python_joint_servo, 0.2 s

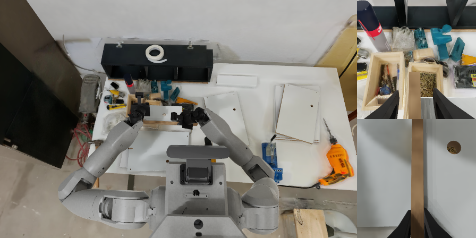R joints -23 -24 42 112 27 -49 74, 472 65 222, 12 56 -82, 99 -3 12, 14. L joints 8 53 -26 -119 79 36 -47, 576 274 244, 77 -2 -64, -2 -100 0, 40. Camera -25 47 1440, 39 2 -92, 2 -100 -1
right.servo_j([-0.398, -0.415, 0.732, 1.949, 0.478, -0.860, 1.291])
right.gripper.move(0.014)
left.servo_j([0.139, 0.927, -0.447, -2.077, 1.387, 0.629, -0.826])
left.gripper.move(0.040)

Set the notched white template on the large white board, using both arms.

right.gripper.move(0.000)
left.servo_j([0.154, 0.920, -0.458, -2.055, 1.365, 0.617, -0.817])
